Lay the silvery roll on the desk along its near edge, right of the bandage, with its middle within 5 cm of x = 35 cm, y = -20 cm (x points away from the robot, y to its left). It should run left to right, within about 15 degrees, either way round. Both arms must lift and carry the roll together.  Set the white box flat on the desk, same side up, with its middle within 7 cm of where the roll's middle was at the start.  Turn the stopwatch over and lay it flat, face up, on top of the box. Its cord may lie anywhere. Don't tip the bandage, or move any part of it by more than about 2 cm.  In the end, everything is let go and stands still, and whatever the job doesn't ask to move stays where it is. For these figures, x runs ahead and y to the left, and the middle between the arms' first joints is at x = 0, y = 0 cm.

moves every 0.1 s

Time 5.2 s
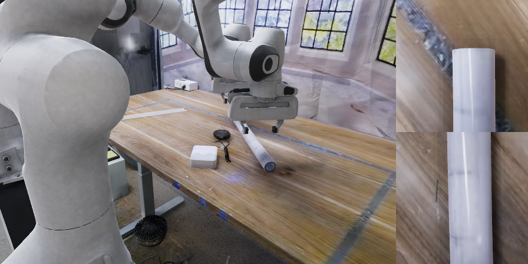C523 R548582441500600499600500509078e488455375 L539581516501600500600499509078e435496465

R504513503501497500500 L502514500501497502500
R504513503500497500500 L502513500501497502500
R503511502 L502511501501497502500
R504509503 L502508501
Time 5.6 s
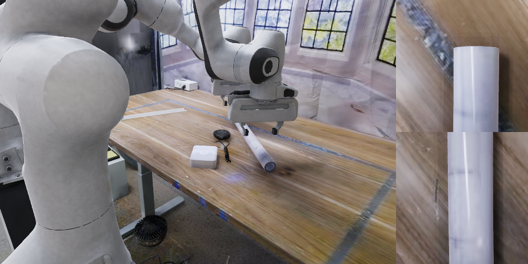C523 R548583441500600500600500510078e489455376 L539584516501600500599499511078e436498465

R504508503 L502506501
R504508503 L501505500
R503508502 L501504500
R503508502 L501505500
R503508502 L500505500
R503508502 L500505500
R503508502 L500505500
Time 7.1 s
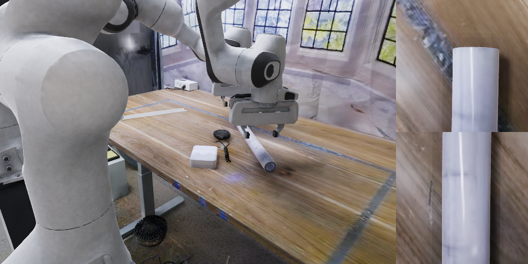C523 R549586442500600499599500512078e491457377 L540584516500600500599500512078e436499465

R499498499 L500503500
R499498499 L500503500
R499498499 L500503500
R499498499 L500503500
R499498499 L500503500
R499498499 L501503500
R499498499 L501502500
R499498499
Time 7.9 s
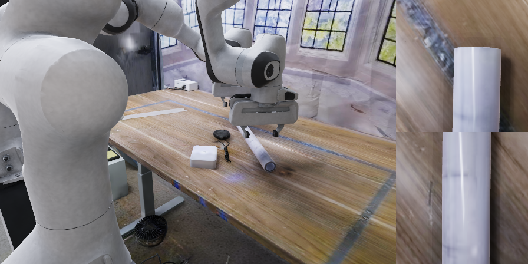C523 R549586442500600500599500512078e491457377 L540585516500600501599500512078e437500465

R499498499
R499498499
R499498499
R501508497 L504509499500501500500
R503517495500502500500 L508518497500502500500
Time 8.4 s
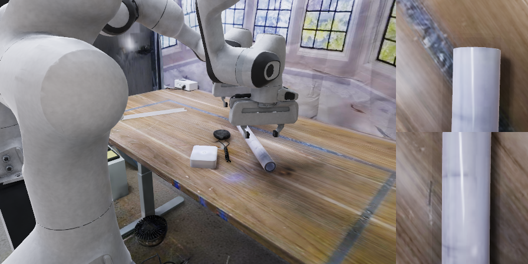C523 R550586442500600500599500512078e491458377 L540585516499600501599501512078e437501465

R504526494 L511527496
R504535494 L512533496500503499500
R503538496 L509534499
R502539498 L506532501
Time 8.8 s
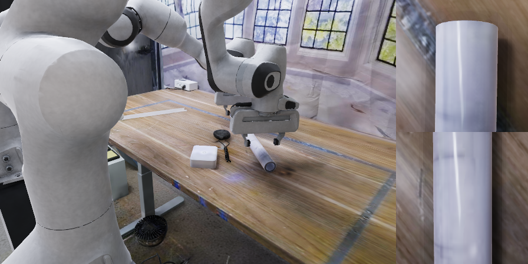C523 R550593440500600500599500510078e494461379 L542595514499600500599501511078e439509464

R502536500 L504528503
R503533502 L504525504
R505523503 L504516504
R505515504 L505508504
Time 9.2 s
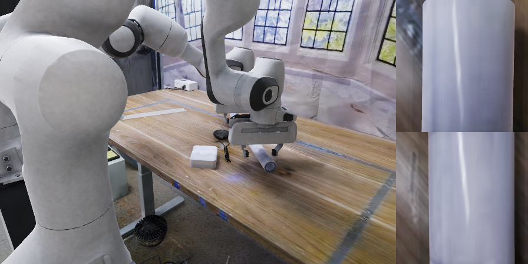C523 R549601439499600500599501510078e496465382 L542602514498600500599502511078e439515465

R505509504 L505502504501502498500
R505505503 L504499504501502498500
R504504503500501499494 L503498503501502499494
R504505502500501499494 L502499502501502499494
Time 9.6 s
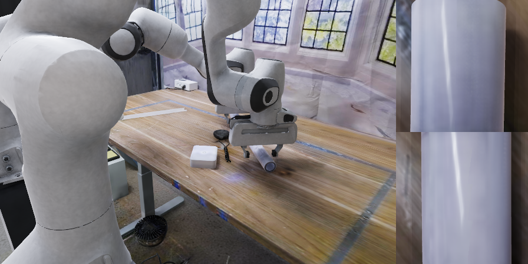C523 R550601440499600500599501510076e497465382 L543602515499600500599501511072e439517464

R503505502500501499489 L501500502500502499489
R503505501500501499489 L500501502500502499489
R503505501500501500489 L500501502500502499489
R503506501500501500489 L500501502500502499489
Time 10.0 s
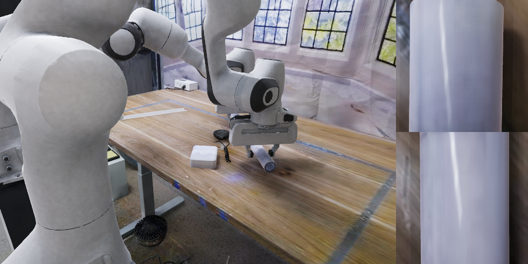C523 R550601440500600500599500510051e497465382 L543602515499600500599501511049e440517464

R503506501500501500494 L500500502500502499489
R503506501500501500489 L500500502500502499489
R502506501500501500489 L501500502500502499489
R502506501500501500489 L501500502500502499489
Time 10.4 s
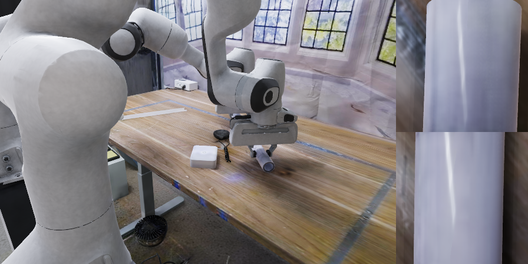C523 R550601440500600500599500510036e497465382 L543602515499600501599501511037e440517464

R502506501500501500489 L500500502500502499489
R502505501500501500494 L500500502500502499494
R502505501500501500494 L500500502500502499494
R502496501500501500494 L500491502500502499494
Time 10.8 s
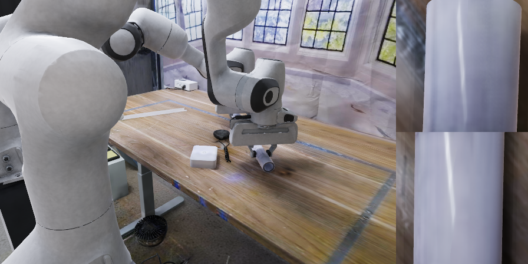C523 R550601440500600500599500510036e497465382 L543602515499600501599501511037e440517464

R502486501500501500504 L500481502500502499504
R502468501 L500462502
R501449501 L500445501
R497436489499498500500 L489434489499499500500
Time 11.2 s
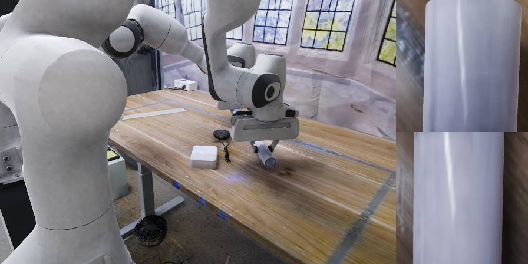C523 R552598441501600501599499510036e496464381 L544598516500600502599499511037e439515464

R492429476498495501500 L477429476499496501500
R486444465498493501500 L465446463498494502500
R482462457498491502500 L456465454498492502500
R480479453498490502500 L451482449498491501500
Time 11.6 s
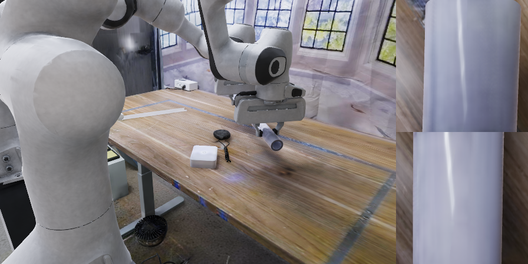C523 R552582435501600501599499515036e490454372 L541581510501600502599499516037e436494462

R481490462498491502500 L455492458498492501500
R481494465499491501500 L455495460498492501500
R483493467500491500500 L457493461499491500500
R484492465500490500500 L456491458499491499500
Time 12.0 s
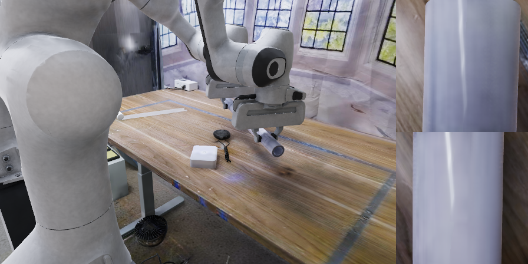C523 R549582426500600500597500523036e488451368 L532582499499600502597501524037e432480457

R486490470500491500500 L463490464499492499500
R485488469500491500500 L461488462499492499500
R485488468500491499500 L460488461499492499500
R484488465500490499500 L458488457499491498500
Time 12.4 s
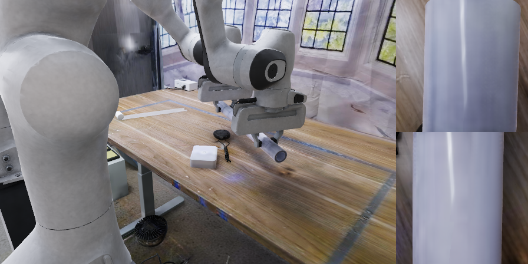C523 R548582418499600500595501531036e486448364 L524582490498600501595501532037e429472453

R485489471500492499500 L463489463499493498500
R484489470500491499500 L462489461499492499500
R484489469500491500500 L461488460499492499500
R484489467501490500500 L459488456499491499500
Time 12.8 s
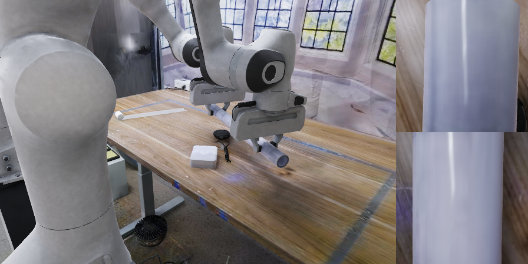C523 R545582411499600499593501538036e484446361 L517581481498600501592501539037e425465449

R486489472501492499500 L465489463499493498500
R484489472501492499500 L463488462500493498500
R483489471501491499500 L462489461499492498500
R483489469501490500500 L459489456499491498500
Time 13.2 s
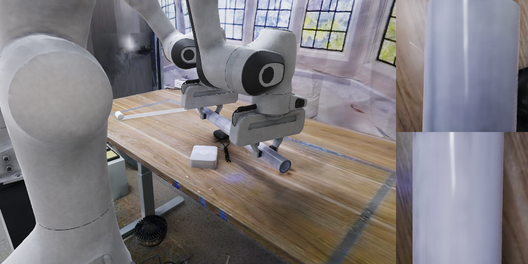C523 R544581404500600499590500543036e482445358 L511581473498600501590501544037e421460445

R484490474501492500500 L464489463499493498500
R484489473501492500500 L464489462499492498500
R483489473501491500500 L463489461500492498500
R482490470501490500500 L460489457500491498500
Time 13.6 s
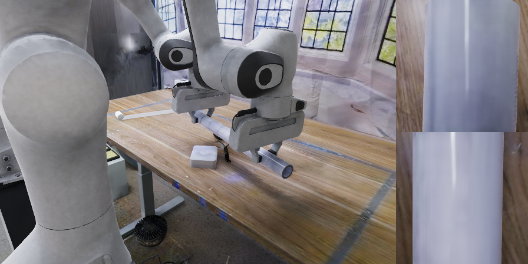C523 R542581397500600499586501552036e479443354 L503581462497600501585502552037e416455440

R483490475501492500500 L466489464500493498500
R482490474501492500500 L465489462499493498500
R482490473501492500500 L465489461499493497500
R481490471501491500500 L462489456499492497500
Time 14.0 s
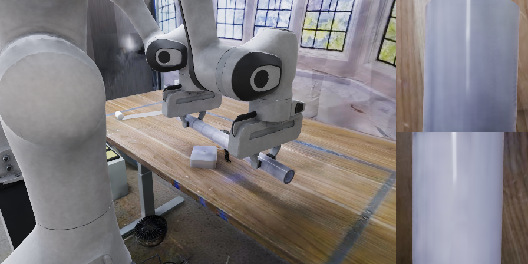C523 R540580390500600499581501558036e477441351 L496580452497600501581502559037e412451436

R483491475501493500500 L467490463500494497500
R482492474501493500500 L466491461500493497500
R481493474501492500500 L466492460500493497500
R481495472501491500500 L464493457500492497500
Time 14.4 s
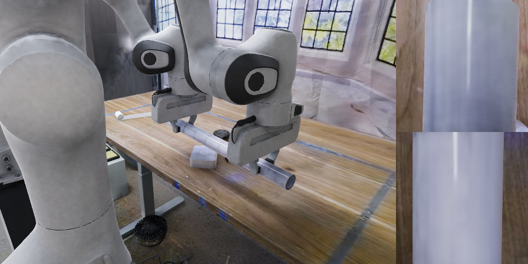C523 R538580384500600499577500564036e475440349 L489580442497600501576501565037e408448432

R481504473501492500500 L465503459500493497500
R481513476501493500500 L468511462499494497500
R483524483501495500500 L475522474499496498500
R487533489501497501500 L481530483499498498500
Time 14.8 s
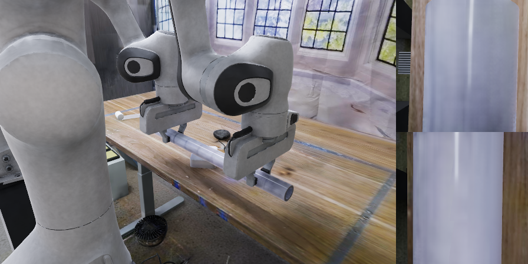C523 R534584378501600500573500568036e475440348 L482584433498600501572500569037e407447429

R491528495 L488525490
R495532497 L492528493
R497531498 L494528494
R499526499 L496523495
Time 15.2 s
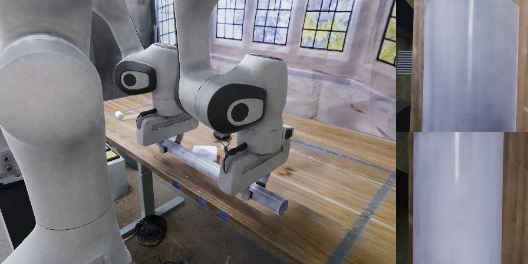C523 R532591377501600500573500568036e482443352 L480591432499600501573500569037e411450429

R500524500 L497520495
R501521500 L498518496
R501519499 L499516496
R501517499 L499514496
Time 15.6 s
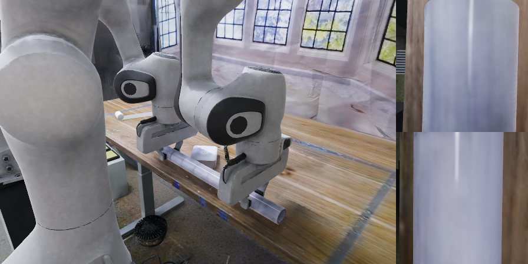C523 R532597377500600500573500569036e489447355 L480597432499600501572500569037e416453429

R501516499 L499513496
R501515499 L499512496
R501514499 L499511496
R501514499 L499511496
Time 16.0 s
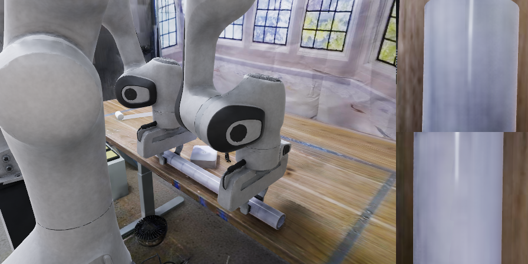C523 R532600377500600500573500569036e492449357 L480600432499600501572500569037e418455429

R501512499 L499509496
R501509499 L499506496
R501506499 L499503496
R501506499 L499502496
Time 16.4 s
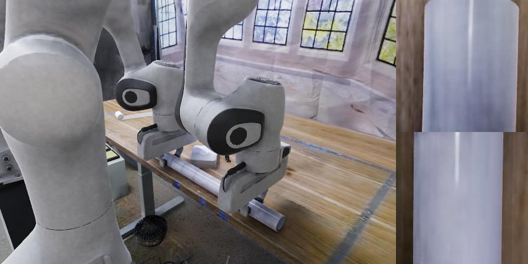C523 R532601377500600500573500569036e493450357 L480602432499600501572500569037e420456430

R501506499 L498502496
R501506499 L498502496
R500506499 L498502496
R500506499 L498502496
R500506499 L498502496
R500506499 L498502496
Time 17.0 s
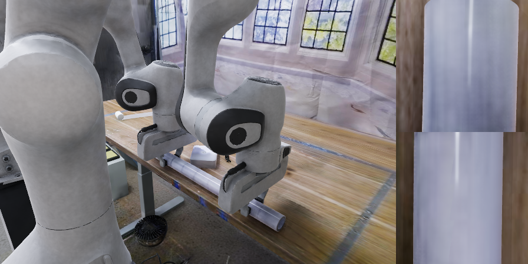C523 R532601377500600500572500569036e493450357 L480602432499600501572500569037e420456429

R500506499 L498502496
R500506499 L498502496
R500506499 L498501496
R499506499 L498501496
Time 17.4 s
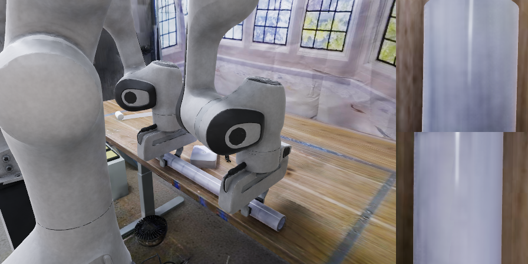C523 R533601377500600501572499569036e493450357 L480602432500600501572500569037e420456429

R499506499 L498501496
R499506499 L498501496
R499501499 L498498496
R499495499 L498495497
R499496499499499501525 L498495497500499501525
R499496499499499501525 L498495497500499501525
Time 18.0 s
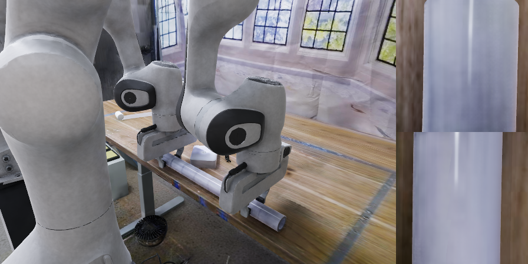C523 R533601377501600501571499570051e493450357 L480602431500600501572500569053e420456429

R498496499499500501518 L498495499500500501518
R498496499 L498495502
R498496499 L498495504
R498496499 L498495505
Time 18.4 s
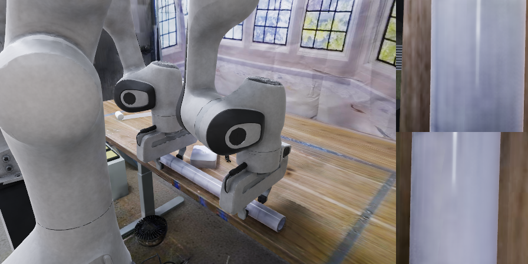C523 R533601377501600501571499570061e493450357 L480602430500600500572500569060e420456429

R498496499 L498495505
R498496499 L498495505
R497487498 L496490505
R496478498500503500500 L495484505
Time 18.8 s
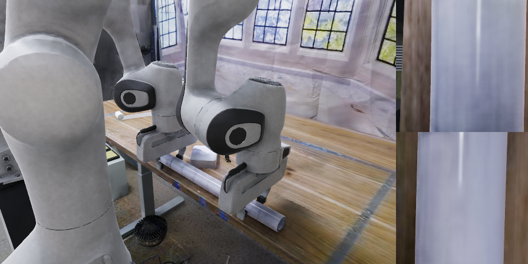C523 R532601377499600500571501571061e493449357 L480602430500600500572500569060e420456429

R497466498500509499500 L495475505
R498456498500516499500 L494468504
R494450501500522498500 L494457504
R490448504501525498500 L494450504500501500500
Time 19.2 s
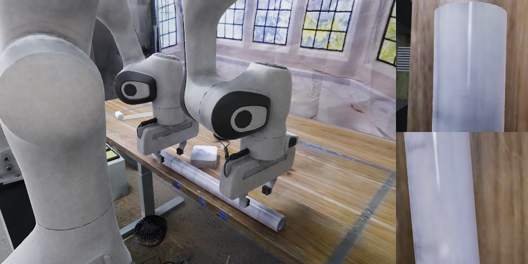C523 R534595377499600499578502562061e486445355 L481597430499600500572500570060e416453429

R482455512501526498500 L501449511500502500518
R477463517501527499500 L508450518500503499518
R479475513500519499500 L506464518500503499509
R477484517500519499500 L514476524500503500500
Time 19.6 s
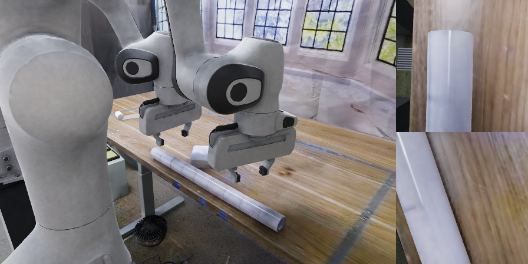C523 R530584383499600500592501539061e474440350 L483583433500600501572500569077e406447429

R476489521500520499500 L522485529500504501500
R478492518500516499500 L522492525500504501500
R476492522500517499500 L528493528500504501500
R476490525500520499500 L532496530500504501500
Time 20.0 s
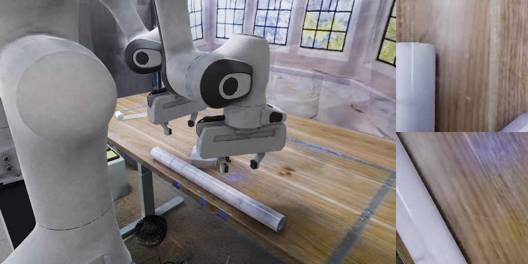C523 R525583390499600500598501522061e471440350 L488578440500600501573499568076e405446431

R480490519500517499500 L528500525500503501500
R478489523500518499500 L531501528500503501500
R478488526500520499500 L534502530500504501500
R482488521500517499500 L528502526499504501500
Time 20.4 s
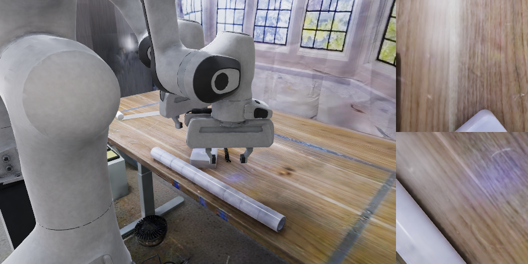C523 R519582397499600500600501503061e469439352 L496576447501600501574499567076e409449433

R481488525500519499500 L532501529499504501500
R481488527500521499500 L534500531499504501500
R485489521500518499500 L529501526500503501500
R483489525500518499500 L532500529500503501500
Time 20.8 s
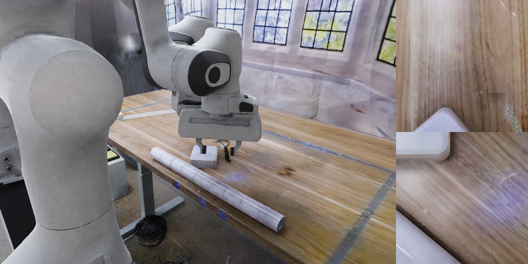C523 R513581405499600500599501485061e467439353 L504575455501600501575499567076e413451436

R481489527500520499500 L534500531500504502500
R484490522500517499500 L529500527500504502500
R482490525500519499500 L532500530500504501500
R481491527499521499500 L534500533500504501500
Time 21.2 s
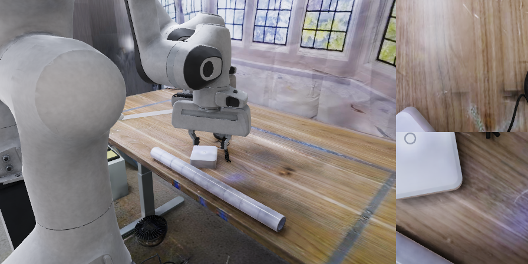C523 R508579413499600500595501468061e466439354 L512573461500600501576499565076e417455438

R485492521499517499500 L529501528500504501500
R483492525499518499500 L531501531500504501500
R483493528499520499500 L534502533499504501500
R487495522499517499500 L528503528499503501500
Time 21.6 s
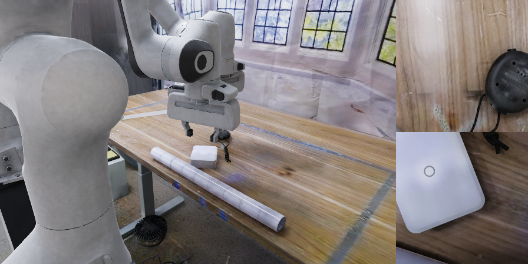C523 R502577421499600500587501450061e464439355 L519571469500600501577499564076e421459441

R486497524499518499514 L525509528500503501500
R487500523499518499514 L521515525500503501500
R489503521499517499509 L517516522500504501500
R491509518499516500500 L513519519500504501500
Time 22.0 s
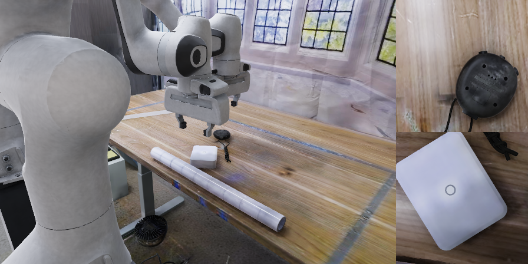C523 R498575427500600501577501436075e464440357 L524574474500600501578499563076e425463443

R493514514499514500500 L509519517500503501500
R496516511499513500500 L506518515
R497516510499511500500 L505516514
R499513509500508499500 L505512512
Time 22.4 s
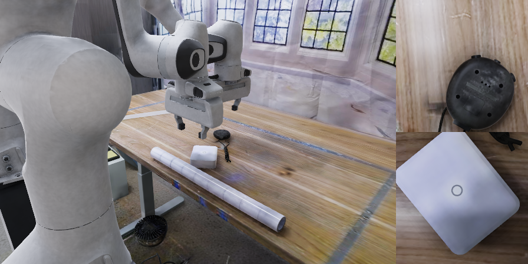C523 R496577429499600499569500428075e465441359 L525578476499600501578500563076e427466445

R500512508500507499500 L505511511500503499500
R501512506501507498500 L504511511500503499500
R502513505501507498500 L504512511500503499500
R502514504501507499500 L504513511500503499500
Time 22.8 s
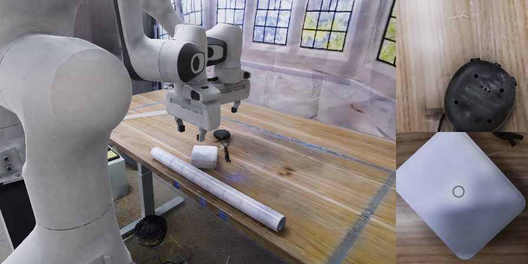C523 R495580430499600499564500423075e467442362 L524580477498600500578501562076e428468445

R502512504501505499500 L504511510
R503510504501503499500 L505509509
R503507504501502498500 L505506508
R503505503 L506504508
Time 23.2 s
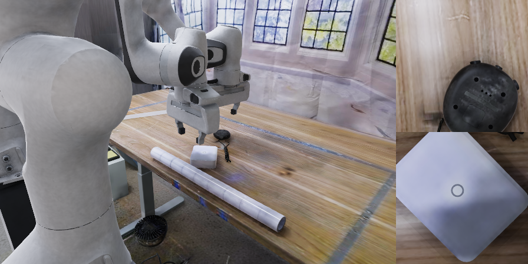C523 R495582431498600499562500421075e469442363 L524582478498600500578502562076e429469446

R503504503 L506504507
R503504503 L506504507
R503504503 L505504507
R503504503 L505504507
R503504503 L505504507
